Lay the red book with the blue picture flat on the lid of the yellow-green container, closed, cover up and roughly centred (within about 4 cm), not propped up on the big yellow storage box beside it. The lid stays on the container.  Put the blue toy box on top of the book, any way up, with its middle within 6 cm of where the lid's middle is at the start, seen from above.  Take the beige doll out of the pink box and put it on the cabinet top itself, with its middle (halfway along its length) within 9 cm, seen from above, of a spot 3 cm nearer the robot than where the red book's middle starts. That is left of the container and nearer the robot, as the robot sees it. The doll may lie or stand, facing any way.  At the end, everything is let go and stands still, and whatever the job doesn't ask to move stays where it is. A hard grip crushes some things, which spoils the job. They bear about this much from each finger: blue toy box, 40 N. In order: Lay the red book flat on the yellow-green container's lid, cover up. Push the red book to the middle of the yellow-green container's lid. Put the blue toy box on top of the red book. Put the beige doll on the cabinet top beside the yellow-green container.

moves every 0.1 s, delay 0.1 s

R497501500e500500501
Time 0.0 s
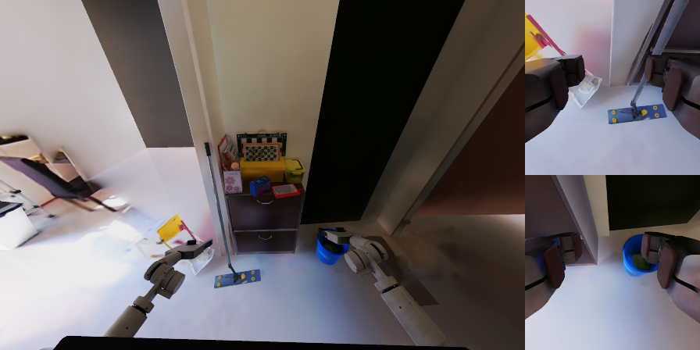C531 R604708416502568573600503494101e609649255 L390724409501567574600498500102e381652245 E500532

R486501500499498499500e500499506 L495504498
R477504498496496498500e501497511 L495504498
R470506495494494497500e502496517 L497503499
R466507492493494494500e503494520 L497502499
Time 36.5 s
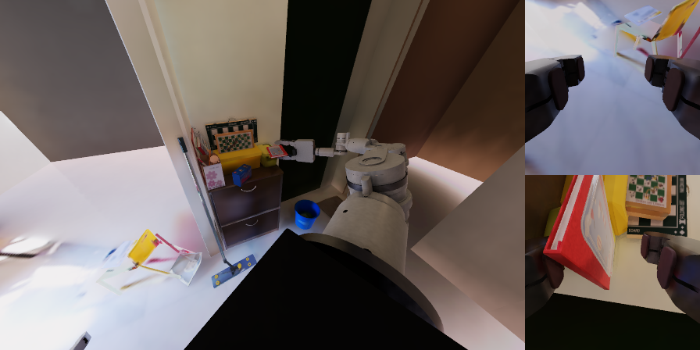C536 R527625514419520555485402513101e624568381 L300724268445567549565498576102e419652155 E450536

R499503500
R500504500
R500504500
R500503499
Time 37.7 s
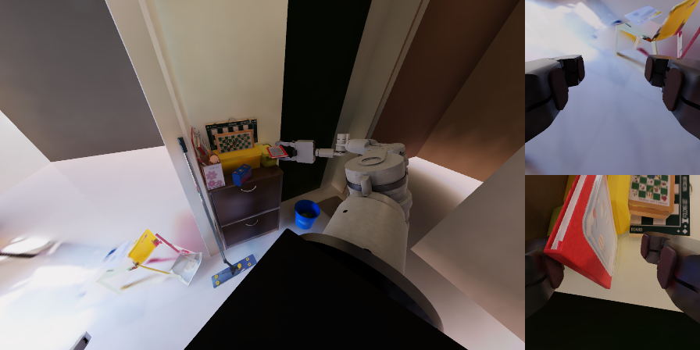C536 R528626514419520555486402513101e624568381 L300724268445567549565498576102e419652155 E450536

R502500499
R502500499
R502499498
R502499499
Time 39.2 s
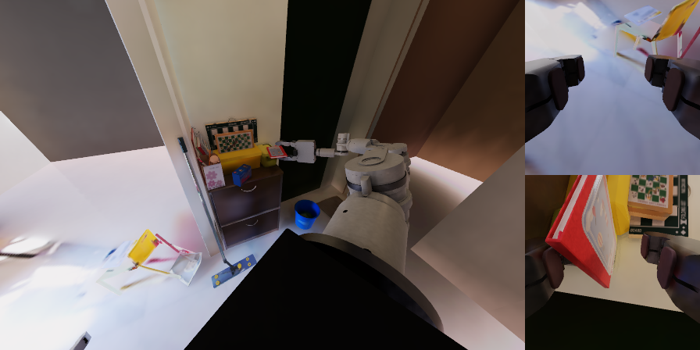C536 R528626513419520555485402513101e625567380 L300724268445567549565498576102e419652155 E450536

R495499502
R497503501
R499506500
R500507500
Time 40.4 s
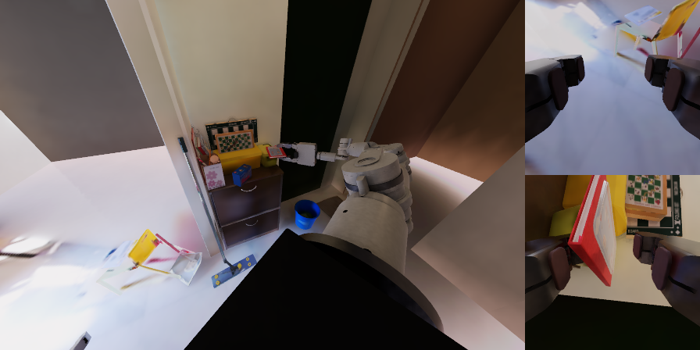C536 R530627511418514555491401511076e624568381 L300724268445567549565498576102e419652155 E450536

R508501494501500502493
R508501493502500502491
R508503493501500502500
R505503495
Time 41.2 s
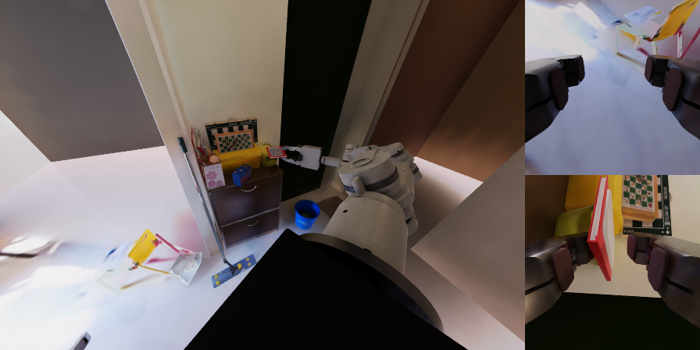C536 R536627506417507556496400507058e625568381 L300724268445567549565498576102e419652155 E450536

R504504496500500501500
R502502497
R502503498501500500494
R502501497501500501494
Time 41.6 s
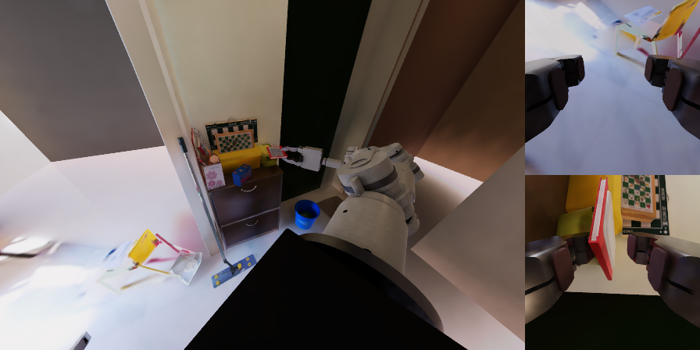C536 R537628504417505556498400506054e624569381 L300724268445567549565498576102e419652155 E450536

R502503497
R502502497
R502501497
R502501498501500501500
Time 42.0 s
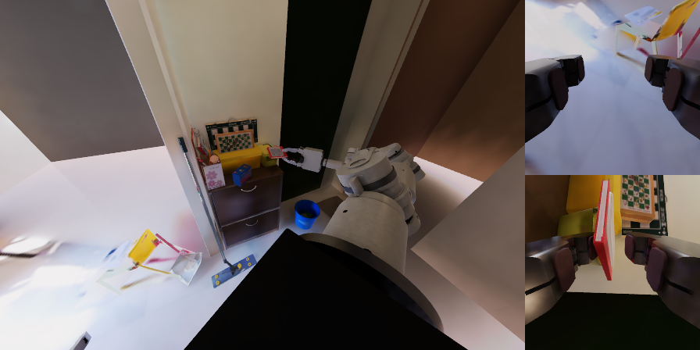C536 R538628503417504556498400505051e624569381 L300724268445567549565498576102e419652155 E450536

R502501499
R501503498
R501502498
R501501499
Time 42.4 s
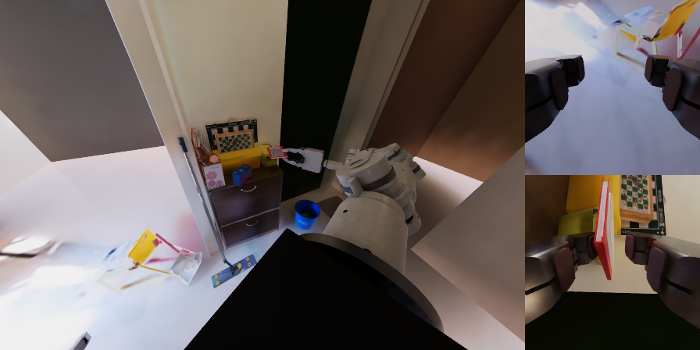C536 R539628502417503556499400504051e624570381 L300724268445567549565498576102e419652155 E450536

R501501499500500501496
R501501498
R501503498
R502501498
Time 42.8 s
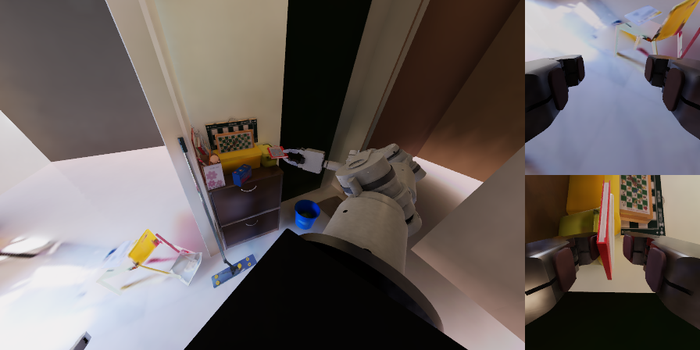C536 R539629501417502556500400504045e624570381 L300724268445567549565498576102e419652155 E450536

R502501498
R501501499
R501501499
hold
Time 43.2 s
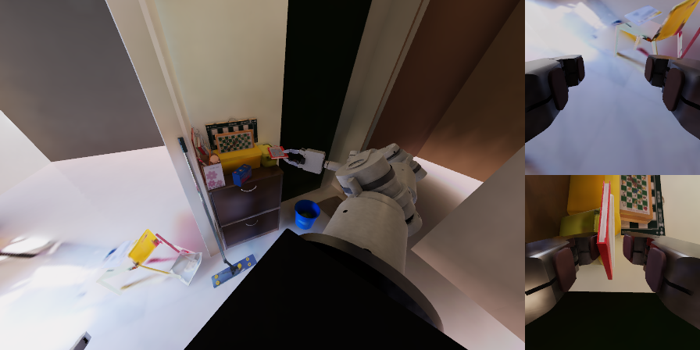C536 R540629501417502556500400504045e624570381 L300724268445567549565498576102e419652155 E450536

hold
hold
hold
R500502500501500500491
R500504500502500500491
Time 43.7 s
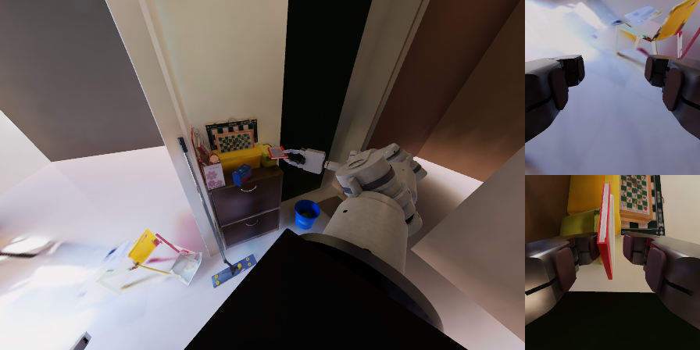C536 R540629501417502556500400504040e624570381 L300724268445567549565498576102e419652155 E450536

R500505500501500500490
R499504500500500500492
R499503500500500500495
R500501499500500500493
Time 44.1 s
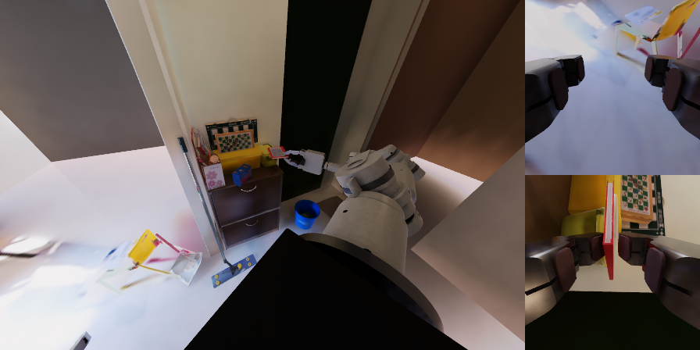C536 R540630501417501556500400503022e623571382 L300724268445567549565498576102e419652155 E450536

hold
hold
R496501504
R492500507
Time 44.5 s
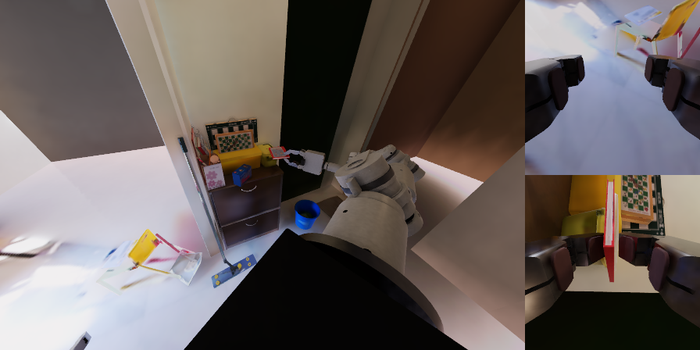C536 R540631501417501556500400503018e623572382 L300724268445567549565498576102e419652155 E450536

R490500508
R490499509
R490499510
R493499506
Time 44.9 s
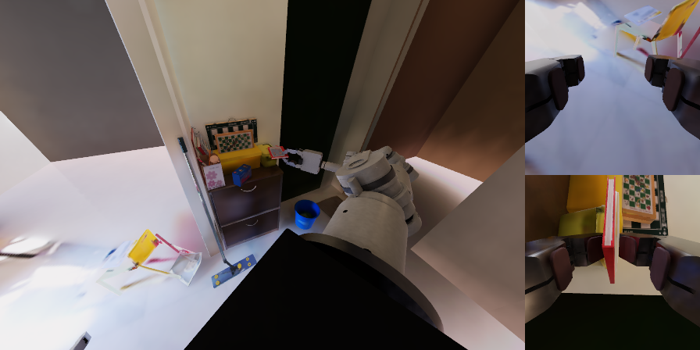C536 R536631505417502556500400503017e620574384 L300724268445567549565498576102e419652155 E450536

R493500505
R490500508
R489499509
R493499506
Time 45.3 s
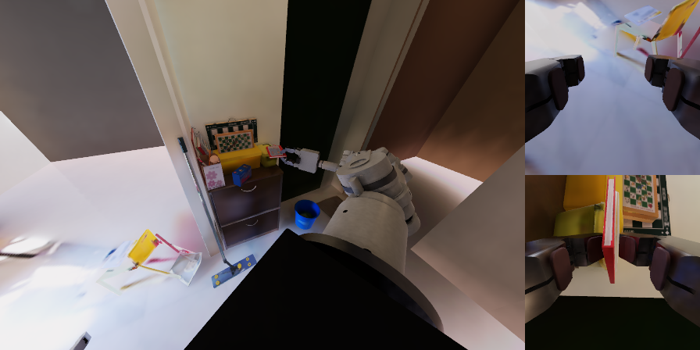C536 R533631508417502556500400503017e618576385 L300724268445567549565498576102e419652155 E450536

R493500506
R491500508
R492500506
R493500505
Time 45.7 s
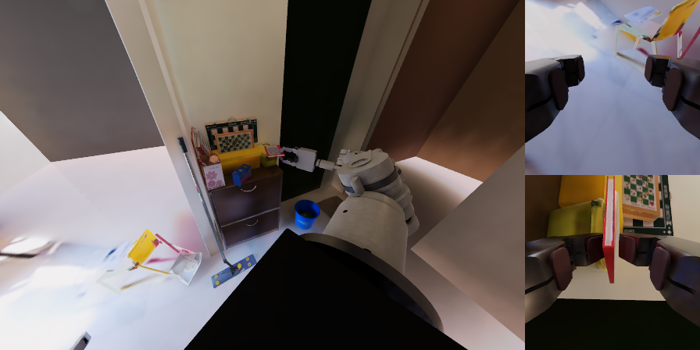C536 R529630511417501556500400503017e615578386 L300724268445567549565498576102e419652155 E450536

R493500505
R496500503500500500511
R499499501500500500511
hold
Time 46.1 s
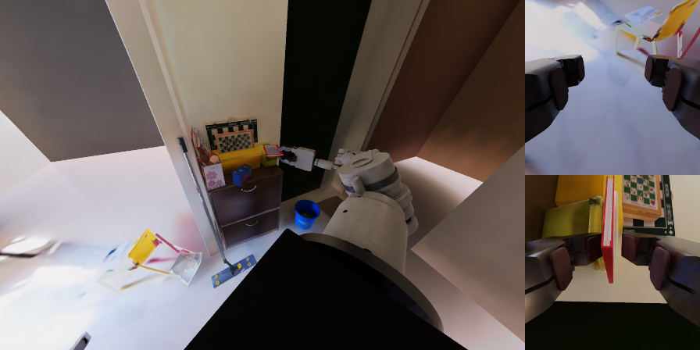C536 R528630513417501556500400503024e614579387 L300724268445567549565498576102e419652155 E450536

hold
hold
R500501499500500500514
R500502499500500500514
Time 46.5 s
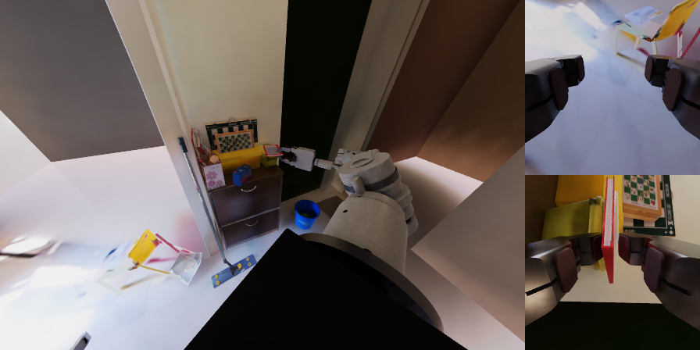C536 R527630513417501556500400503036e614579387 L300724268445567549565498576102e419652155 E450536

R501502499500500500516
R502501499500500500512
R505501497
R508501495
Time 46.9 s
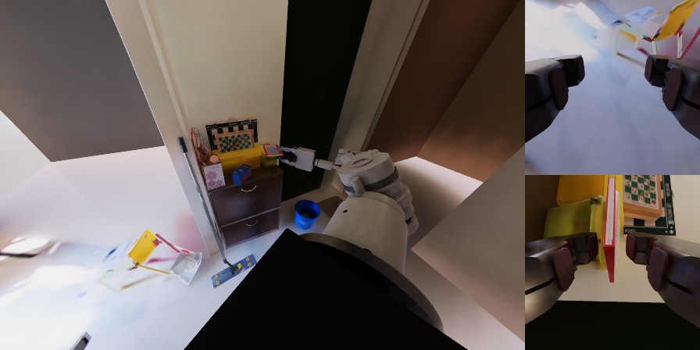C536 R528631512417501556500400503051e614579387 L300724268445567549565498576102e419652155 E450536

R506501497
R506501496
R507500495
R507500496
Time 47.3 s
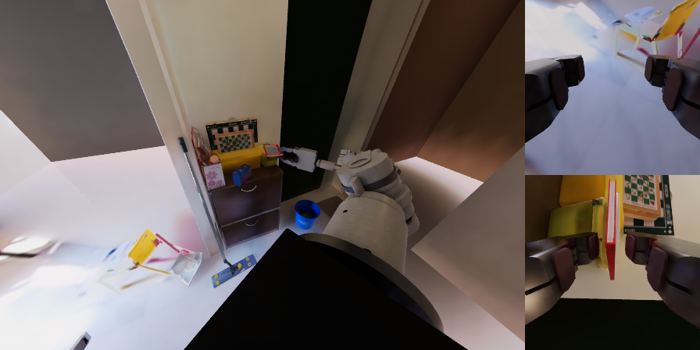C536 R531631511417501556500400503050e615578386 L300724268445567549565498576102e419652155 E450536

R506501496
R505501497
R505500497
R505500497
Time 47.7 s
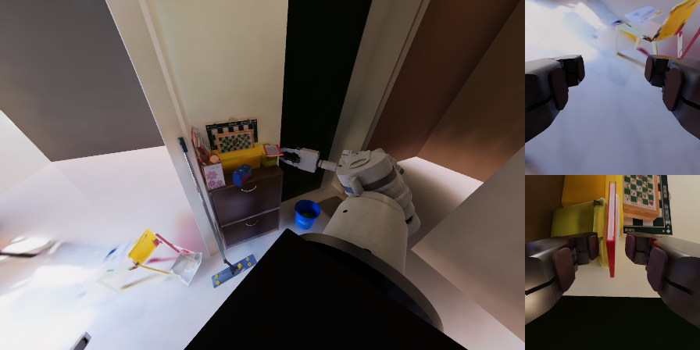C536 R533631509417501556500400503051e617577386 L300724268445567549565498576102e419652155 E450536

R505501497
R505501497
R504501497
R503500498
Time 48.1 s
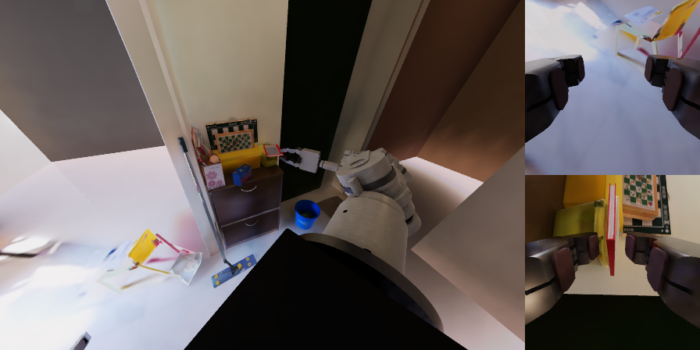C536 R535631508417501556500400503051e618576385 L300724268445567549565498576102e419652155 E450536

R503500498
R503501498
R502501499
R502501499500500500496
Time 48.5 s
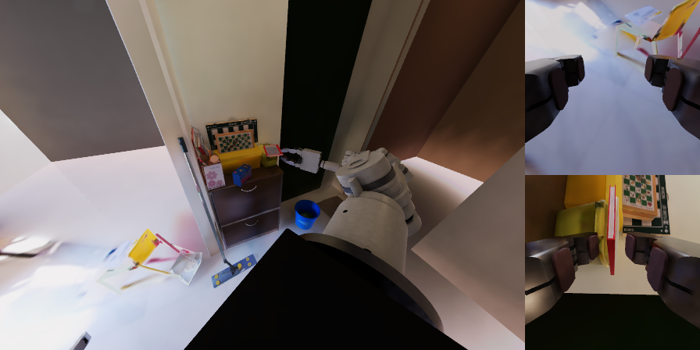C536 R536631507417501556500400503051e618576385 L300724268445567549565498576102e419652155 E450536

R502500499
R502500499
R502500498
R502500498
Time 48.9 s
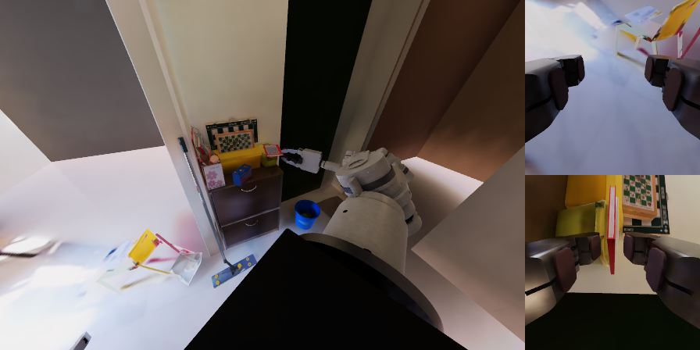C536 R537631507417501556500400503045e619576384 L300724268445567549565498576102e419652155 E450536

R502500499
R502501499
R502501498
R502500498
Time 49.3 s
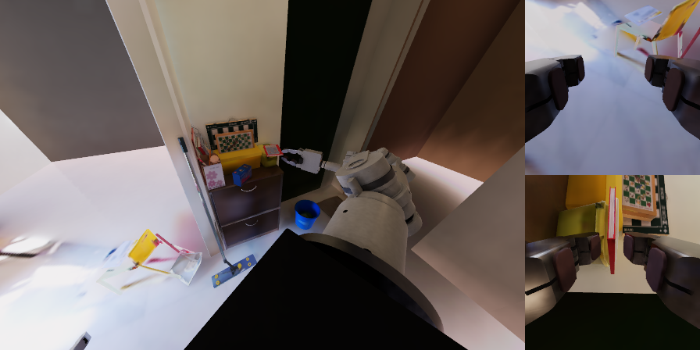C536 R538631506417501556500400503045e619576384 L300724268445567549565498576102e419652155 E450536

R502500499
R502501499
hold
hold
